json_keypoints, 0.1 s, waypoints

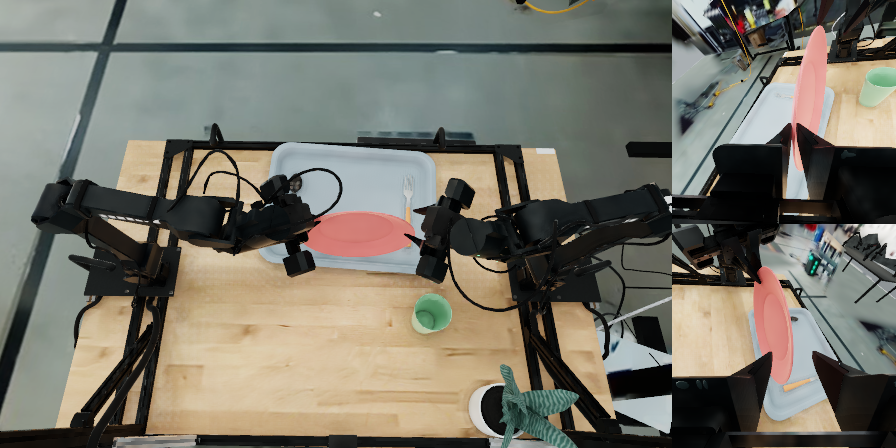R 29 -131 278, 46 66 -60, 89 -35 29, 45. L 43 64 257, 44 -69 -58, -90 -33 -29, 5. Camera -305 26 1031, 40 -1 -91, 1 -100 1
{"right": {"points": [-25.4, -209.8, 349.8, 0.4, -119.3, 268.5, 58.3, -142.2, 287.5]}, "left": {"points": [-9.0, 146.7, 326.1, 32.2, 59.9, 253.2, 54.8, 68.1, 260.5]}}

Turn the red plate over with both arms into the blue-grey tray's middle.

{"right": {"points": [-6.6, -186.3, 330.6, 32.0, -102.5, 252.1, 62.1, -114.0, 261.8]}, "left": {"points": [-8.9, 147.1, 325.4, 34.5, 60.7, 253.6, 52.5, 67.4, 259.2]}}
